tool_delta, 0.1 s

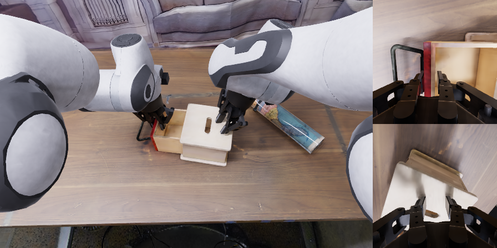R 108 660 455, -30 95 -10, 30 -1 -95, 33. L -91 717 491, 13 99 -2, 97 -13 -19, 20. Camera 792, 0 82 57, 100 0 0

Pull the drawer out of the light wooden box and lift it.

R504498507500501500501 L500500499500500500480
